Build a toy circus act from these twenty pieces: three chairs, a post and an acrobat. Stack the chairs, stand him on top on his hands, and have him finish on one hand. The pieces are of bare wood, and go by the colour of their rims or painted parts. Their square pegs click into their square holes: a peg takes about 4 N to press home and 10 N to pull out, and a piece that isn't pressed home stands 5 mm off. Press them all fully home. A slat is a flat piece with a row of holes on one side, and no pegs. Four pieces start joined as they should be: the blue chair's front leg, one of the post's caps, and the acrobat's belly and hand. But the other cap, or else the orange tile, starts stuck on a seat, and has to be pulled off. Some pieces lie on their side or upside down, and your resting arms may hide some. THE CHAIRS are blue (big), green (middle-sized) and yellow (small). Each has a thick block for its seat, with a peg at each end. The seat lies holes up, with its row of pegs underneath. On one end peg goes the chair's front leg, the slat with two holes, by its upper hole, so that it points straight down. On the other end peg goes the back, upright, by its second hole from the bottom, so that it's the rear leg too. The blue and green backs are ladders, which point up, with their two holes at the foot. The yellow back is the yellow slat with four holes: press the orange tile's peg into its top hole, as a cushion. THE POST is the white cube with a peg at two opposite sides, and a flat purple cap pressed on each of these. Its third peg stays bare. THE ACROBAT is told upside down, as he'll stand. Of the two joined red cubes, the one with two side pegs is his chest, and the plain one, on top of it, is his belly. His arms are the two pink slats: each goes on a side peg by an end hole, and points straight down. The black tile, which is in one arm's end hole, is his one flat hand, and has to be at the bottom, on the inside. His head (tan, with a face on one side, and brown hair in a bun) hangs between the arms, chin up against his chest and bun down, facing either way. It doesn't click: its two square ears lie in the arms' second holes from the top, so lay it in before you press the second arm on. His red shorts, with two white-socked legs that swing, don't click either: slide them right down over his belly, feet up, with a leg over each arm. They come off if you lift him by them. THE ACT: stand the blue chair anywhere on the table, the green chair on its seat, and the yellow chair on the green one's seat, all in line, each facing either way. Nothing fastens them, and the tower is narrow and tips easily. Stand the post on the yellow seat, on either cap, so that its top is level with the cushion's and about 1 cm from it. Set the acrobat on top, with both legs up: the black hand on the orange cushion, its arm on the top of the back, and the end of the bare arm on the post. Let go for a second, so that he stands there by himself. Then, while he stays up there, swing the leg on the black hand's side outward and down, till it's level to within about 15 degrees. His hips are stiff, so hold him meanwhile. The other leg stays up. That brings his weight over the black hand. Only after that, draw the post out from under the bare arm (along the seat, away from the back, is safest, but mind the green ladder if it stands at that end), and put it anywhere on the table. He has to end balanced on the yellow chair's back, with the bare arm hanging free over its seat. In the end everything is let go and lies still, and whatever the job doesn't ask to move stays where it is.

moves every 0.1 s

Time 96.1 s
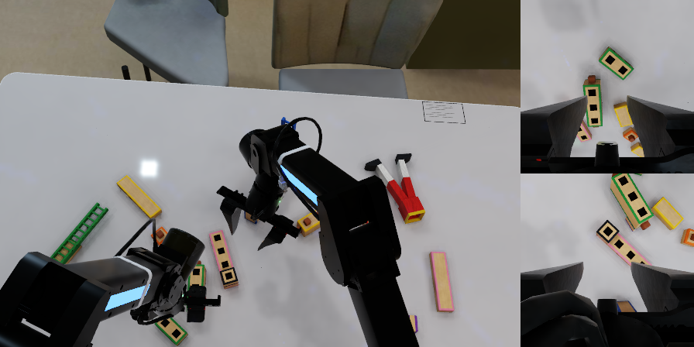C559 R492728345475592469412491546058 L461725310498599510400497503047

R456513483511473490500 L490474482516499499500
R456514483511473490500 L491474482516499499500
R456515482511473490500 L490473481516499498500
R465519485509478492500 L491476484514499498500
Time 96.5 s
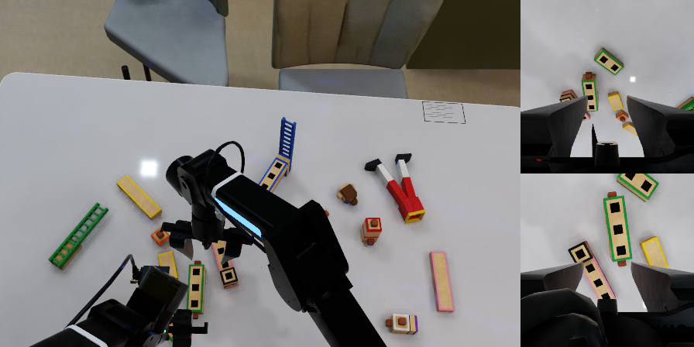C559 R473733337494597477401497512058 L458715301499596529400499502047

R476523489507483494500 L492481487512499498500
R491521497505492496500 L494487492508499499500
R501517503503498498500 L496491496505499500500
R503509506 L499494500503499500500
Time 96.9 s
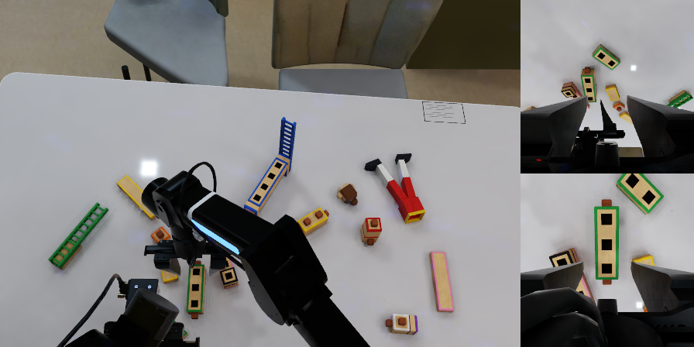C559 R469740334500598481400500501058 L456711297500593537400500501047

R502505505 L499496501
R501503503 L500497502
R501502504 L500498503
R500502504 L500498503
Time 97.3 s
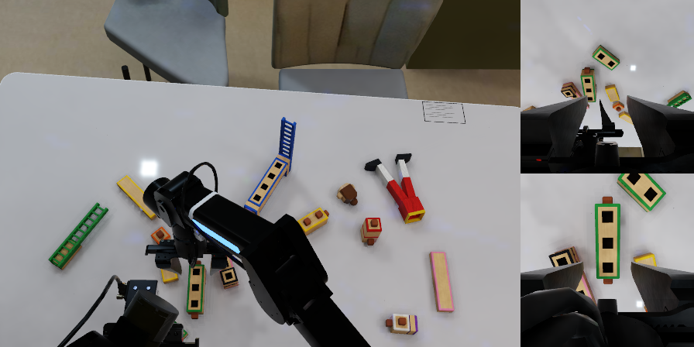C559 R469740334500598481400500501058 L456711297500593537400500501047

R501502503 L500497503
R501502501 L500498503
L501498502
L501499502
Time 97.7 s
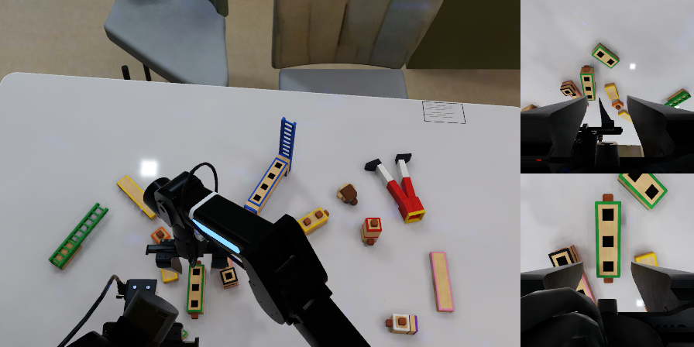C559 R469741335500598482400500501058 L456711297500593538400500500047

hold
hold
hold
hold
R500506500
